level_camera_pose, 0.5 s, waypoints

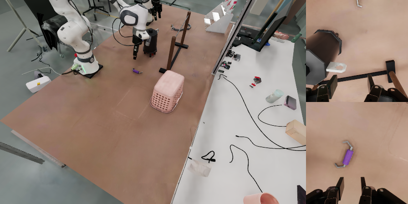R -103 708 942, -16 97 -17, -7 -18 -98, 36. L 77 584 1347, 22 96 -18, 58 2 82, 58. Camera 871, 5 81 58, 100 -6 0
R474677485484597483493482402036 L519646587522596482558502582058

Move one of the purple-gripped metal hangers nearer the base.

R475701485491598484454482413036 L535645620518598488546503589058
